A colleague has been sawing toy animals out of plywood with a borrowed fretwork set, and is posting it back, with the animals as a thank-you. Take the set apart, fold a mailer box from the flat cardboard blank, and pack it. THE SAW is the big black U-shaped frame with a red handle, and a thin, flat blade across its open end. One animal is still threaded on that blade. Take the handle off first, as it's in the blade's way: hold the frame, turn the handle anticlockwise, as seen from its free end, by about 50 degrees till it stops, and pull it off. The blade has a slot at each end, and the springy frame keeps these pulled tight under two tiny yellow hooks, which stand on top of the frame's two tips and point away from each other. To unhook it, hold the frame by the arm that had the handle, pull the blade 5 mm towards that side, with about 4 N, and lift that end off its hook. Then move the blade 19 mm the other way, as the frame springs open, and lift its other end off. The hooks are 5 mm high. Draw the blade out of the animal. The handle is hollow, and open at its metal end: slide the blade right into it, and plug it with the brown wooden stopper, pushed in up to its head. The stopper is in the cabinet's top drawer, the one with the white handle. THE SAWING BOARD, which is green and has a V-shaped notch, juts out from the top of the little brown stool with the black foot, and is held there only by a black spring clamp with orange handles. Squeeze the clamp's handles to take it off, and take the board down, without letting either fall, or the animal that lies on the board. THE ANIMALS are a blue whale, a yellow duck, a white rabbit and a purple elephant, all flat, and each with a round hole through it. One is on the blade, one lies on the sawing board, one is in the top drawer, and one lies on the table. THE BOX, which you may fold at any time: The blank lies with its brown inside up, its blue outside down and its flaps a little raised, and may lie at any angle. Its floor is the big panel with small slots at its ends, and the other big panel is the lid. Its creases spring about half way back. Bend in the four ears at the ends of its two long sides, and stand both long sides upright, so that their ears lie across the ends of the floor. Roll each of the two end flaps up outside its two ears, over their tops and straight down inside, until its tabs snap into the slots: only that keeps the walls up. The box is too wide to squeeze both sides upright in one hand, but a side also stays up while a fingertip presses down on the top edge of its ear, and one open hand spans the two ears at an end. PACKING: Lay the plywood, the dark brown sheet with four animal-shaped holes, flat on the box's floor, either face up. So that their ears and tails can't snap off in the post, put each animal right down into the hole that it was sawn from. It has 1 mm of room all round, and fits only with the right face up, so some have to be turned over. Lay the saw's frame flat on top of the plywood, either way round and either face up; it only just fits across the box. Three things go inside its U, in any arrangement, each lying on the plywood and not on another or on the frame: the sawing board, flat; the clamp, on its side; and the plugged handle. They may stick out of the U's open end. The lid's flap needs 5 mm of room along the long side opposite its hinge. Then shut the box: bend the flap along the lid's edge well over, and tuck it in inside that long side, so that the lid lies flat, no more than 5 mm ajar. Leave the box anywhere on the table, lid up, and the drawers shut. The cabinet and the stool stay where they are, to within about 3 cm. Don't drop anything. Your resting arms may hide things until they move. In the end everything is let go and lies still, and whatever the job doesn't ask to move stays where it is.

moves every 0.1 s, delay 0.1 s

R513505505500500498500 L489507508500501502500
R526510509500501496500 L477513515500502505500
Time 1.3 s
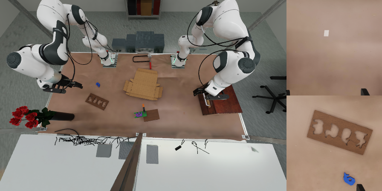C572 R359665318500600507401499511089e364600433 L611668301503600492400503498088e622602424

R538515513499501494500 L467519522500503507500
R546516516499502493500 L460521529500504509500
R548515521498503493500 L459519534500504509500
R547512524498504493500 L461517536500504510500
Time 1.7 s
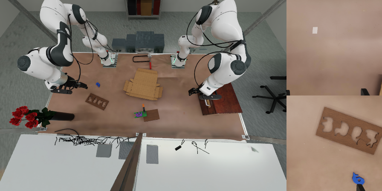C572 R370671319505600508401504510089e365600434 L601676304496600494400496501088e622601427

R546511525498504492500 L462516537500504510500
R545510525498504492500 L463517536499504510500
R544511525498504492500 L463517536499504509500
R544512524498504492500 L463518535499504509500
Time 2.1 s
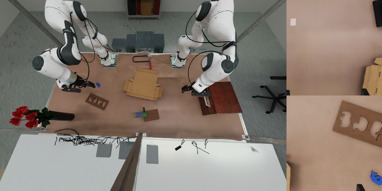C572 R383676324512599507401511512089e366598438 L590681312487599495401487503088e621599432

R545512524498504492500 L462518536499505509500
R544512524498504493500 L463518535499505510500
R544512524498504493500 L463517534499505510500
R544511524498504493500 L464517534499504510500
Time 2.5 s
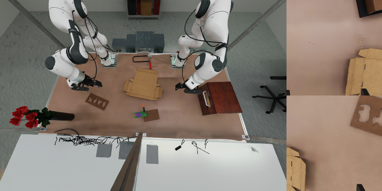C572 R396681329519598506402518513089e367597442 L578688320479598496403479507088e621598436

R544511523498504492500 L464516533499504509500
R543511523498504492500 L464516534499504509500
R543511523498504492500 L463516534499504509500
R542511523498504493500 L464516533499504510500
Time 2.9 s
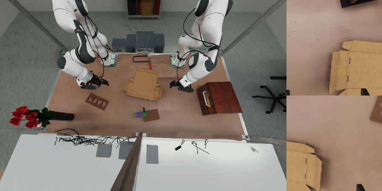C572 R408686333525597505404524514089e368596445 L568694327471596498405472510088e620597439

R543510523498504493500 L464516533498504510500
R543510523499505493500 L465516532498504510500
R542510523499505493500 L465516532498504509500
R542510522499504493500 L465515533499504509500
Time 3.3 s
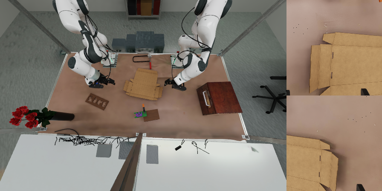C572 R423692338532595504406531515089e369596447 L556701336462592499408462513088e619597441

R541510522498504493500 L465515532499504509500
R541509522498504493500 L465515531499504509500
R541509522499505493500 L465516531498504509500
R541509522499505492500 L465517530498504509500
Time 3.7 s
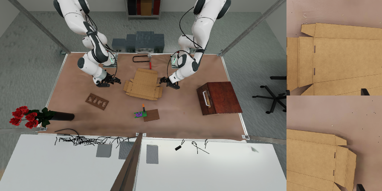C572 R434696342537593503408536516089e370596447 L546706343455589501412455516088e618597442

R541510521499504492500 L465518529498504509500
R541511520499504493500 L476512521499503506500
R541512519499503493500 L487507511499501504500
R539512516499503493500 L495502504
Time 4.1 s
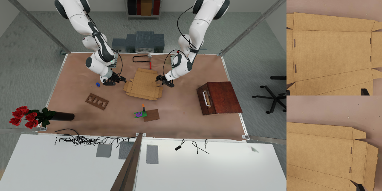C572 R448701348545589501412544518089e372596448 L536711352449586503416449519088e616597442

R529509511499503495500 L498499500
R525509508499502496500
R522508505499502496500
R522508504499502496500
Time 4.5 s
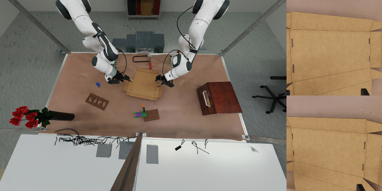C572 R456703352548588500414547519089e374596448 L536711351448585502417448519088e616597442

R520508504499501496500
R518507504500501496500
R515506503500500497500
R513505502
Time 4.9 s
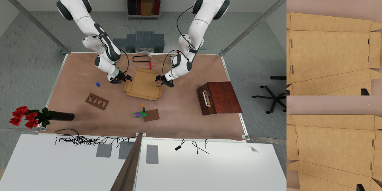C572 R461706354550586500415549520089e375597447 L536711351447585502417448519088e616597442

R513504501499501497500
R514503501499501497500
R513503501499501497500
R510503501
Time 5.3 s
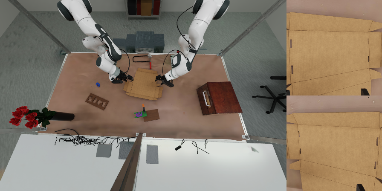C572 R463706354551586500416550521089e375597446 L535711352447585502417448520088e616597442

R507502500
R505502499
R504501499
R504501499
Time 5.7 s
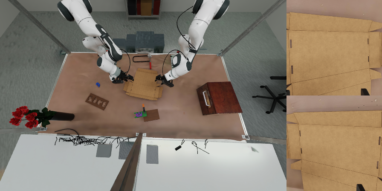C572 R464707354552585499417551521089e376597446 L535711352447585502417448520088e616597442

R504501500
R503501500
hold
hold
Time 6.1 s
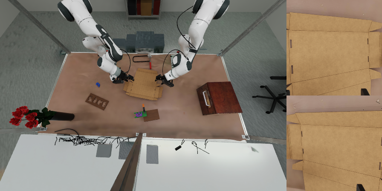C572 R465707354553585499417552521089e376597446 L536711352447585502417448520088e616597443

hold
hold
R496505506497492503460 L496507500497507499500
R492511511495485505460 L493515500495514498500
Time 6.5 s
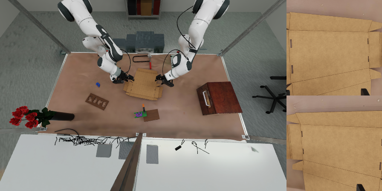C572 R465707354553585499417552520089e376597446 L536711352447585502417448520088e616597443

R488516516493480508460 L490522500492521496500
R485520520493477510460 L488528498492524495500
R484521522492476511460 L487532495491525494500
R484520522492475511460 L484533492491526494500
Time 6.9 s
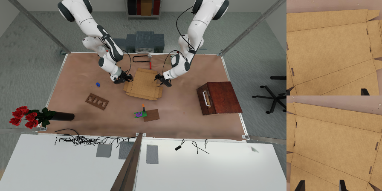C572 R463712359547588502412547497038e376597446 L534715355449586505422452541088e615598440

R483520522492475511463 L482533490491526495500
R483519521492475511478 L481532489491526495500
R482519521492475511493 L481532489490526495500
R482519521492475511500 L482531489490526495500
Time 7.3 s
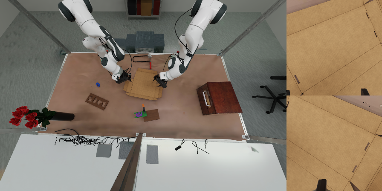C572 R460718365538592504412538472000e377597446 L531723355455589509433460563088e611600434

R481518520492475511500 L481531490490526495500
R481518520491476511500 L481530491491526495500
R481518519491476511500 L481531491491526495500
R481518519490476511500 L481531490491526495500
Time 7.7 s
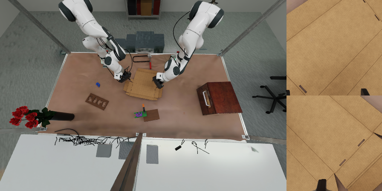C572 R456724370530595506418529451001e377597446 L528729355460591510447468579088e608602429

R481517519490476511500 L481531490491527495500
R480516519490476511500 L481532490491527496500
R480516519490475511500 L481532490491526496500
R479515519490475511500 L481532490491526496500
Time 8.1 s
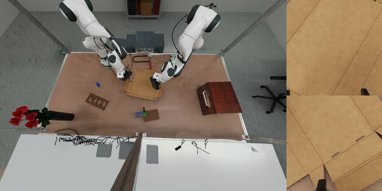C572 R453730375520598503431516430001e378597447 L524736355467594510467478592088e605606424

R479515518490476510500 L481532491491526496500
R479514518490476510500 L480532491491526496500
R479513517490477510500 L481530491491525496500
R481510516491480509500 L482528492492522496500
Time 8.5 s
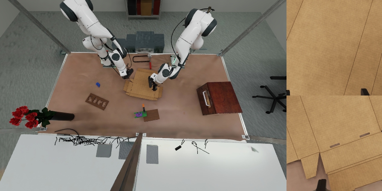C572 R450736381511599499449504414001e379597448 L521743355473596509490488599088e601609420

R483507513492483508500 L484525491493519497500
R485502508494488506500 L488519491496513498500
R486500506494490505500 L491517490496511498500
R486499504494491505500 L492516490496511498500
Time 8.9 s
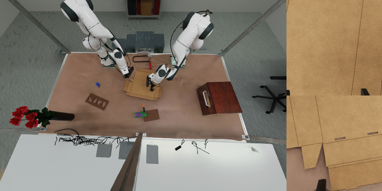C572 R447740385505600494465496407001e379597448 L518749355476597507507494600088e598612417

R486500505494491505500 L492516490496511498500
R486500506494491505500 L491517491496511497500
R486500506494491505500 L491517491496511497500
R487499505495493504500 L491517491496510498500
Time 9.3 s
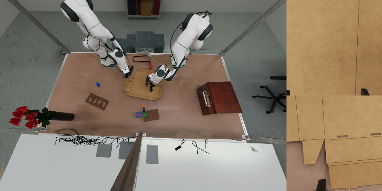C572 R446742386503600491474492404001e379597448 L517750355478597506516498599088e597613416

R488497503496495503500 L492515490497507498500
R490495501496498503500 L494513490498505499500
R490494500497498502500 L496511490499504499500
R491494499497499502500 L496510490499503499500
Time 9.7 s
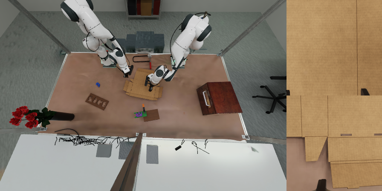C572 R445743387502600490477491403001e379597448 L516752355479598505520499598088e595614415

R491494499497499502500 L496509490499503499500
R491494499497500502500 L496509491499503499500
R492494499497501502500 L496509492
R493495499 L497507494
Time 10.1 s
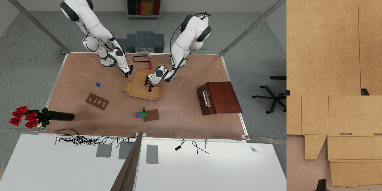C572 R444743387501599489479489403001e379597449 L515753354479598505521500598088e595615414

R495496500 L499505496
R497499500
L501498500
L502496501
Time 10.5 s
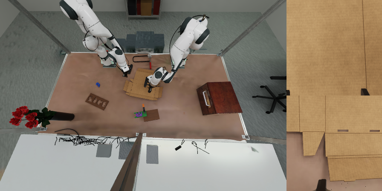C572 R443741387500599487478487403001e378596451 L514755352479598505522500597088e594617412

R501502499 L502496502
R501501499 L502496503
R502501499 L502497503
R502501499 L502497503
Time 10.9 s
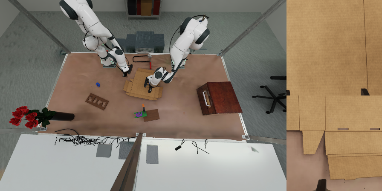C572 R442741388500599487478487403001e378596452 L514755352479598505522500597088e594617412

R503501499 L502497503
R503501499 L502497503
R503501499 L502497504
R502501499 L502498504
R502502499 L503500504
R502502500 L503500503
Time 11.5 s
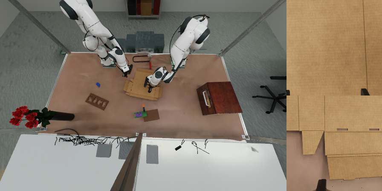C572 R443741387500599487478487403001e378596452 L514754352479598505522500597088e594617412

R501502500 L502501502
R501503500
R501503500
R501503500
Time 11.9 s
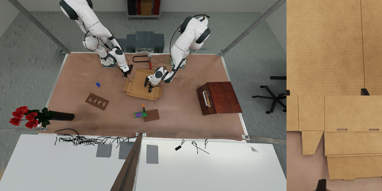C572 R443741387500599487478487403001e378596451 L515754353480598505523500597088e595616413

R501502500
R501502500
hold
hold
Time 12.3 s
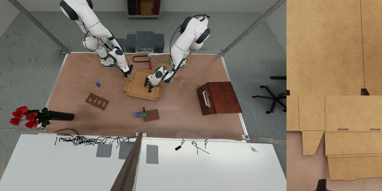C572 R443742387500599487478488403001e378596451 L515754353480598505523500597088e595616413

hold
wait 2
R502513504 L499515500
R503527509 L499529501
R504540513501500499500 L499537501
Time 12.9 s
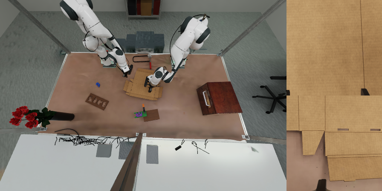C572 R443743387499599486479486403001e379597448 L515755353480598505523500597088e594617412

R505549516 L498541500
R504550515503501498500 L497537498
R503547512502501498500 L497529496
R503542507 L496521494
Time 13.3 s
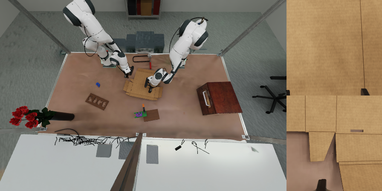C572 R444757392500599487480487403001e384601438 L516764355480598506523499597088e593620409

R505537506 L496516493
R506527504 L495513492
R506518503 L495513492
R505508501 L495515492
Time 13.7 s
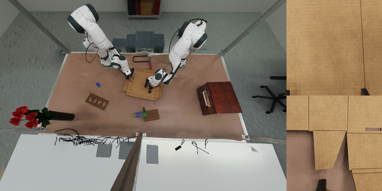C572 R444766393500599488479489403001e389606430 L516766355479598506523499597088e592622408

R504502500 L495516492
R502499500 L495518491
R501498501 L495519491
R506498500 L495517491
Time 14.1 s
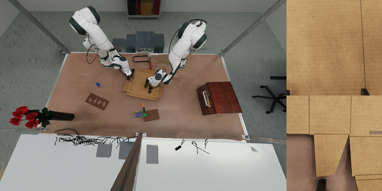C572 R445767393500599488479489403001e391607429 L516768355479598506523499597088e591623407

R512498499 L495515491
R515495497 L495512491
R516494497 L495510491
R515491497 L496509492
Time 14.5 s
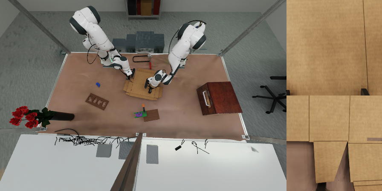C572 R448766392502599487480488403001e391607429 L516770354479598505523499597088e591624406

R514489498 L496507495
R514488498 L498507499
R514486496 L499507501
R516485495 L500507501
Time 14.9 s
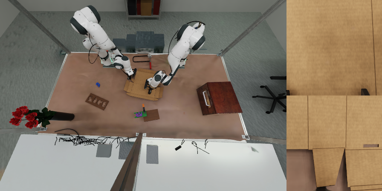C572 R453764391501599487478488403001e391607429 L515770353479598504522500597088e590625406

R518485494 L500507502
R521487494 L501507502
R523490495 L501507502
R525494495 L501507502
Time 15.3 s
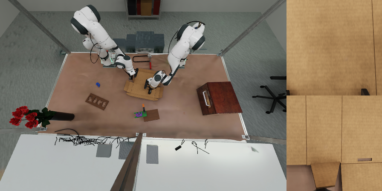C572 R459760388501599486478487403001e392607430 L515770353479598504522501597088e590625406

R526499496 L501507502
R528503497 L501507502
R530506498503500501500 L501507502
R524497500503500501500 L501507502
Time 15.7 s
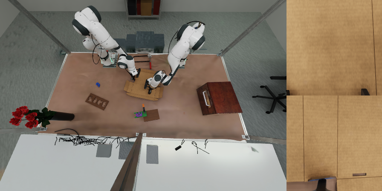C572 R466759386501599485478486403001e394609428 L515770353479598504522501597088e590625406

R517488502 L501507502
R508474504 L501507502
R500464505 L501507502
R490458501502499500500 L501507502
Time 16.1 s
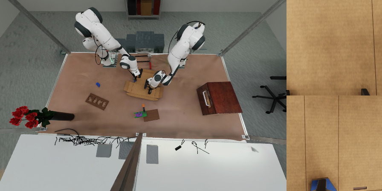C572 R471757386501599487477488403001e395609428 L515770353479598504522501597088e590625406

R480455497502499500500 L501507502
R468463487504499498500 L501507502
R458473481505499496500 L501507502
R457483482506499495500 L501507502
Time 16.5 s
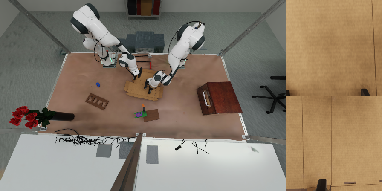C572 R470748382504599490477491403001e390606431 L515770353479598504522501597088e590625406

R457490480506499494500 L501507502
R461494479506499493500 L501507502
R462495478506500492500 L501507502
R463494476507500492500 L501507502
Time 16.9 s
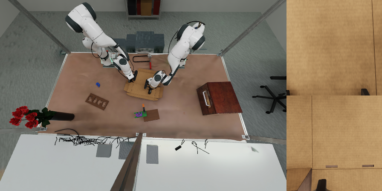C572 R459747373510600497477499403001e384604430 L515770353479598504522501597088e590625406

R463494475507500491500 L501507502
R464495475507499491500 L501507502
R465496476507499491500 L501507502
R467497476508499491500 L501507502
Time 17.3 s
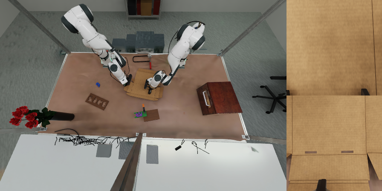C572 R445746361519598504476508403001e378604427 L515770353479598504522501597088e590625406

R472498475509499491500 L501507502
R475502473509499490500 L501507502
R478506471510499490500 L501507502
R485508475508499490500 L501507502
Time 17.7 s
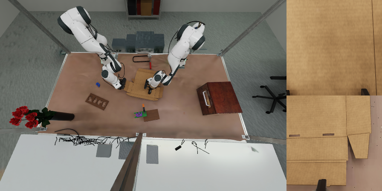C572 R433746353525596510476516404001e372606423 L515770353479598504522501597088e590625406

R493519477507499492500 L501507502
R500527481505499494500 L501507502
R505524489504498495500 L501507502
R506525490503498496500 L501507502
